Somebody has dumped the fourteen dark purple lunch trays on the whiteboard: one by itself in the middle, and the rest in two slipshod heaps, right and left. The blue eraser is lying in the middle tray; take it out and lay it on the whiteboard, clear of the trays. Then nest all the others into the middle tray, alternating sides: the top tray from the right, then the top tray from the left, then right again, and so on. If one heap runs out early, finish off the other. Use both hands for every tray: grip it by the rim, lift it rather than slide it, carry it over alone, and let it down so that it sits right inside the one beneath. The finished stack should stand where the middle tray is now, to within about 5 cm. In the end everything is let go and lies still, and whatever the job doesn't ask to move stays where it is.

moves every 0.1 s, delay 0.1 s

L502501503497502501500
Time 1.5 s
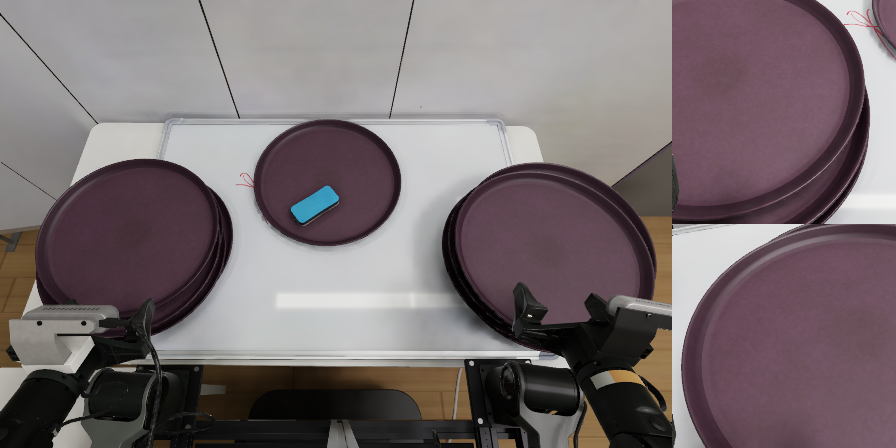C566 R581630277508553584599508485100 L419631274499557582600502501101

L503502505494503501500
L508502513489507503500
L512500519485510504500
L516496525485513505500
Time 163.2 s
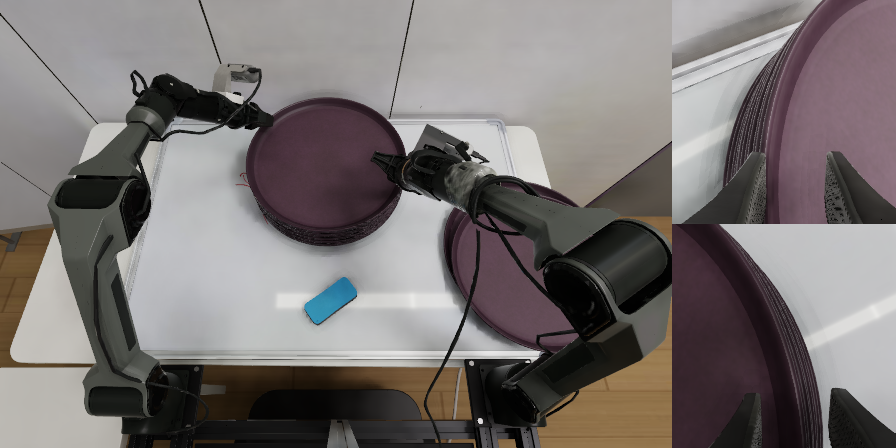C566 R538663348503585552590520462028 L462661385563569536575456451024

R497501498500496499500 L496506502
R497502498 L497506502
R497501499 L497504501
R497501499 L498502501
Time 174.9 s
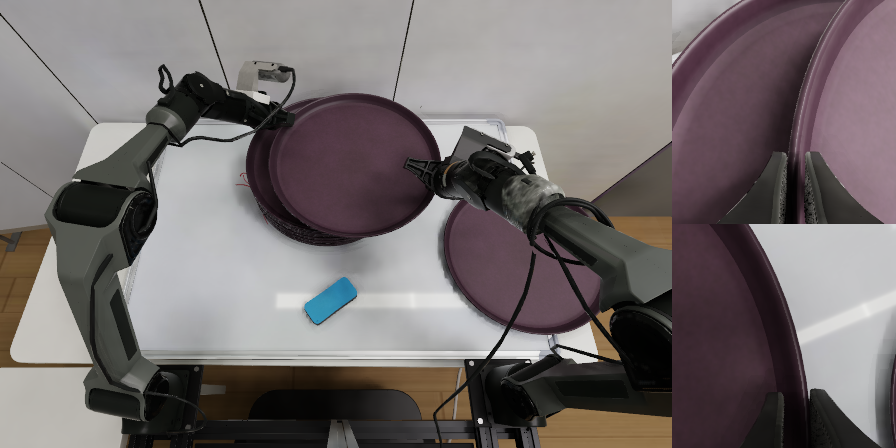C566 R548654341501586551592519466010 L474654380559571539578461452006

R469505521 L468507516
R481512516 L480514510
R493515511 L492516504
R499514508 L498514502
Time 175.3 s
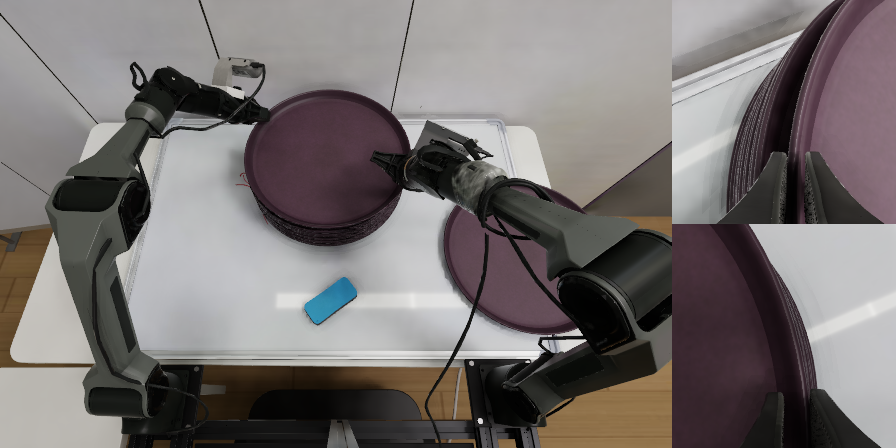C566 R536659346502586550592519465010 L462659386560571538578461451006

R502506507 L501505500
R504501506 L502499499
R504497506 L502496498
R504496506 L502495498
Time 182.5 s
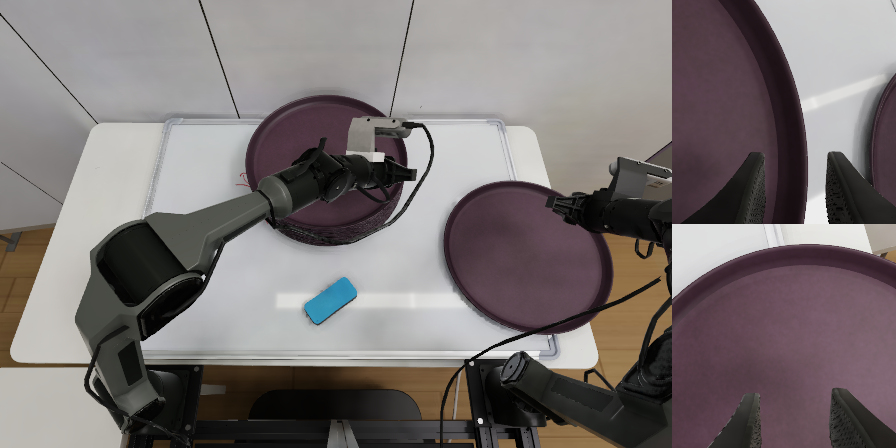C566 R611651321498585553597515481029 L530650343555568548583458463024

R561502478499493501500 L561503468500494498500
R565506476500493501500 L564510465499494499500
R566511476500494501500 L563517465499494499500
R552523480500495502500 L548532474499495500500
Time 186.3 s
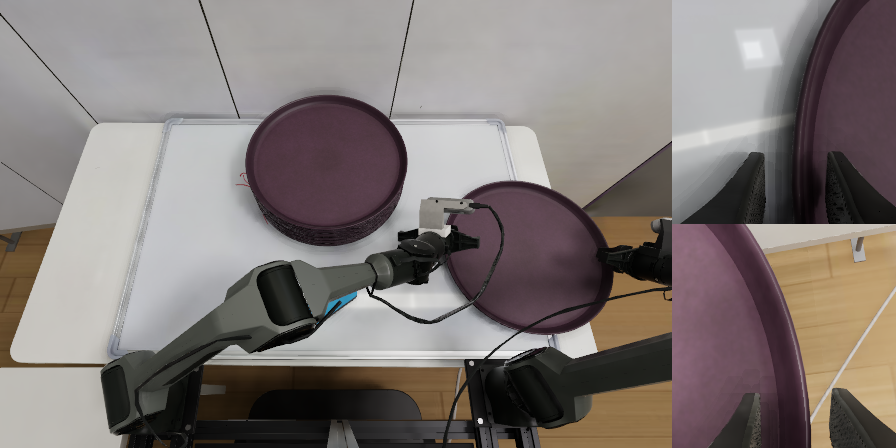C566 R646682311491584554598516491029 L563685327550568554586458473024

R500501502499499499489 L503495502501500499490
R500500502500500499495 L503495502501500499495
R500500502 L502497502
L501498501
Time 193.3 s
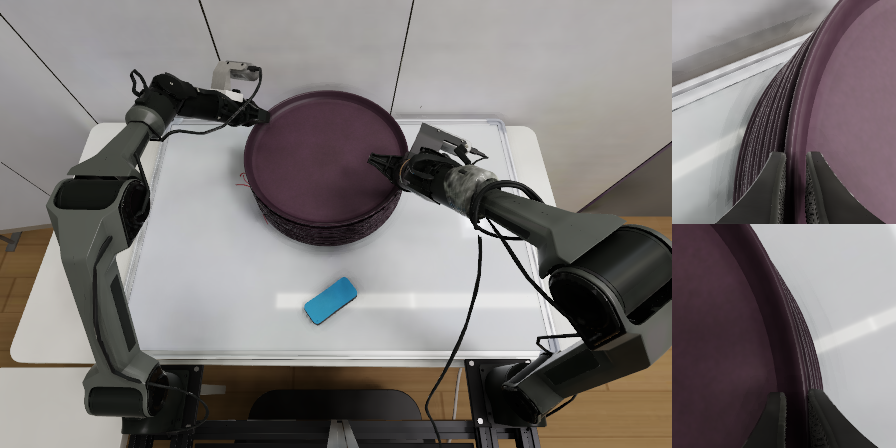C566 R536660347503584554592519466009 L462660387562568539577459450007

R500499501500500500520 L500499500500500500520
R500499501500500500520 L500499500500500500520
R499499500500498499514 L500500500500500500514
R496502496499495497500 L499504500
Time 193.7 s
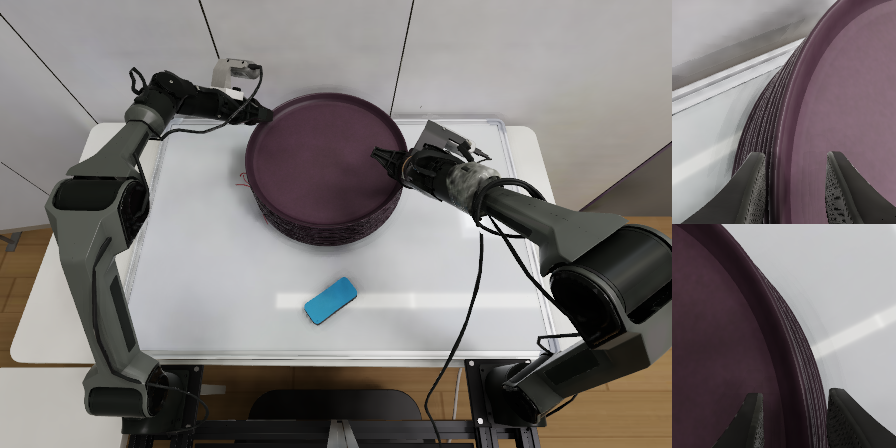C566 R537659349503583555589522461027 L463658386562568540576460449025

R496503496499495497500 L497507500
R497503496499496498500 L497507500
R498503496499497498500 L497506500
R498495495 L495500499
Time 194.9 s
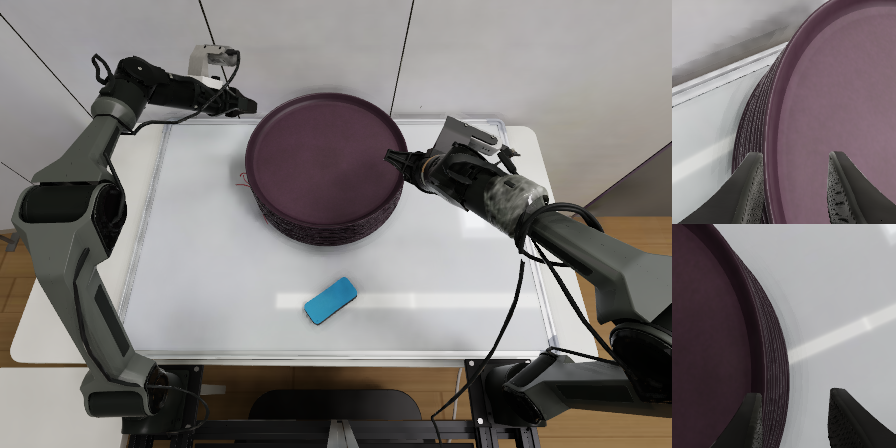C566 R542645337504583555592519465027 L455646381562567540576459450026

R523498468 L476494477
R516498479 L484494485
R514499483500500501540 L487495487500501500540
R514499484500501501540 L487495488500500500540
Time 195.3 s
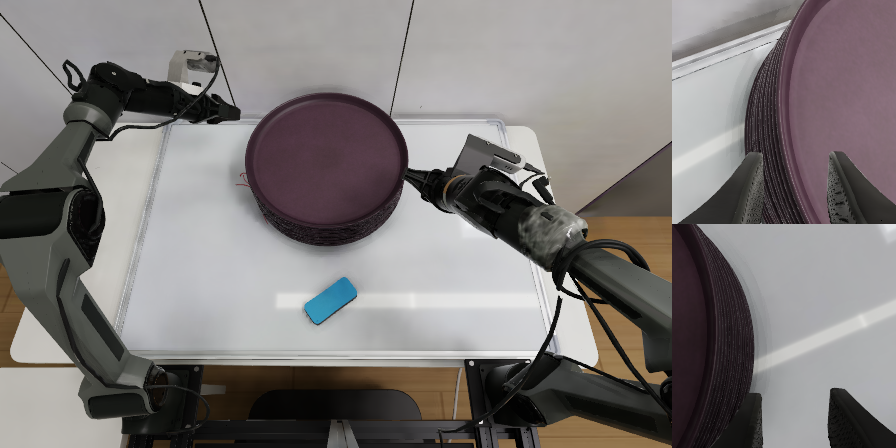C566 R548644328504584555592519466035 L448645375561568539577460450033

R515499484500501501540 L489496487500501500540
R513499486500501501538 L490496488500501500540
R512499488500501500525 L491497490501500500528
R509500491499501500509 L493497492501500500511
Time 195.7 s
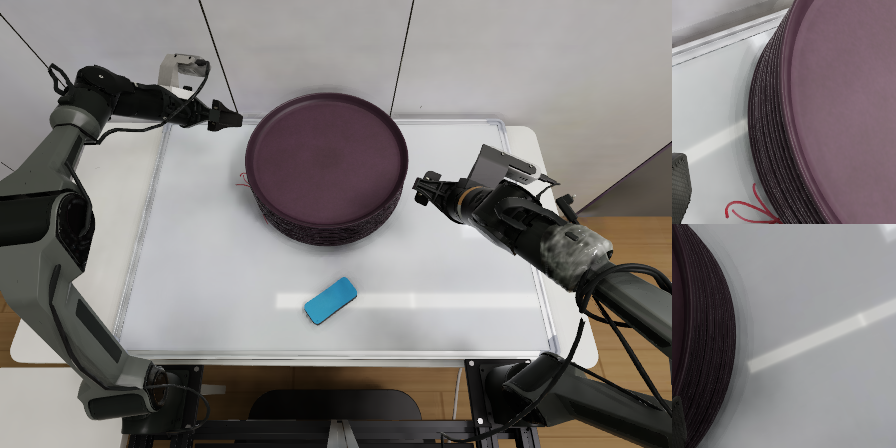C566 R552643323503584555592519466095 L445644372561569538576460449094

R508500493 L495497494
R507500493 L495497495
R507500493 L495497494
R508500493 L495497494
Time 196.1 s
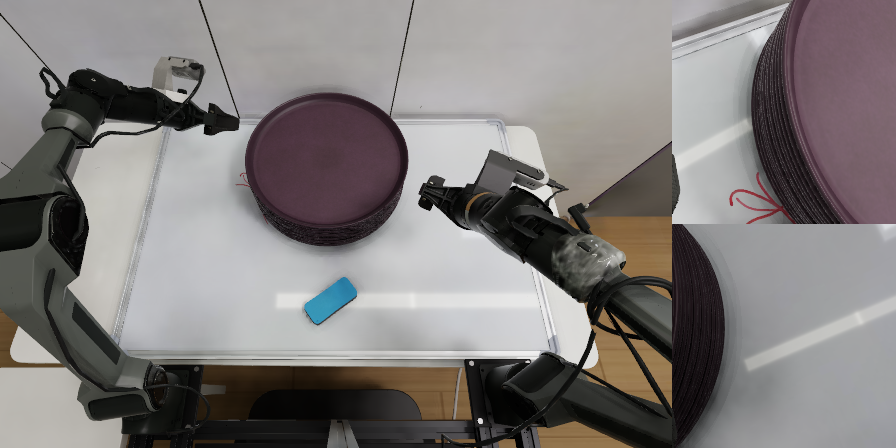C566 R554643320503584554592518466099 L443644370561569539577461449100

R507500494 L495497494
R505500496 L497497496
R504501498 L499498497
R503501499 L500498498
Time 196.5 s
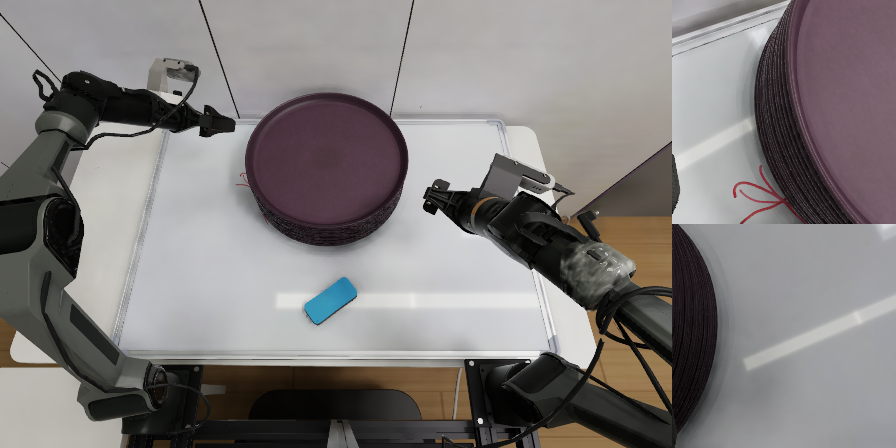C566 R556642318503584554592518466099 L441643369561569539577461449100

R502500499 L500498498
R502500500 L501498498
L501498498
L500498498
hold
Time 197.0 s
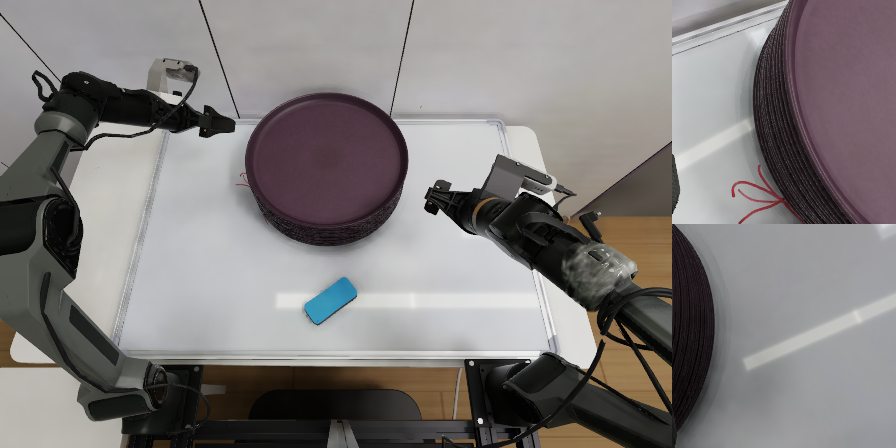C566 R556643318504584554592519465099 L441643369561569539577461449100

hold
hold
hold
hold
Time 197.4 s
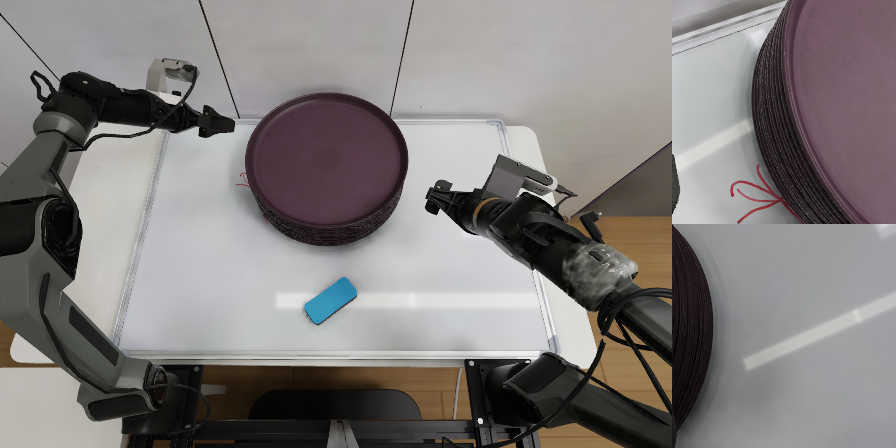C566 R557643318504584554592519465099 L441643368562569539576460449100

hold
hold
hold
hold
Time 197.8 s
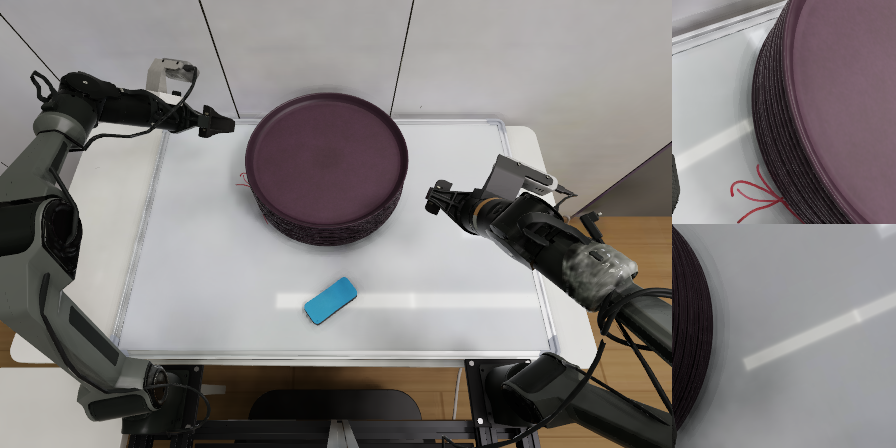C566 R557643318504584554592519465099 L441643368562569539576460449100

hold
hold
hold
hold
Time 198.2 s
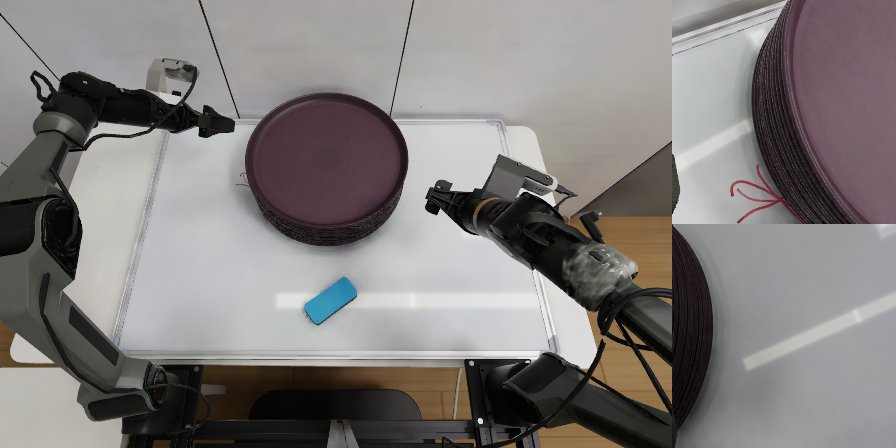C566 R557643318504584554592519465099 L441643368562569539576460449100

done
